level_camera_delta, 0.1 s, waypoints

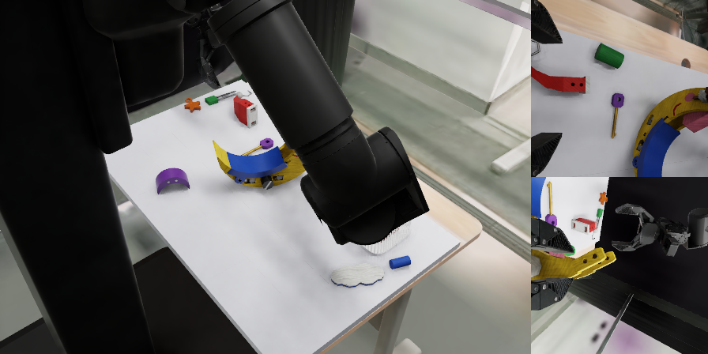R 97 714 964, -17 15 97, 90 -38 22, 34. L -71 791 1203, 40 84 -37, -70 1 -71, 107. Camera 898, 0 68 73, 100 0 0

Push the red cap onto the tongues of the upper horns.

R499500500499500501466 L503502507501503501499
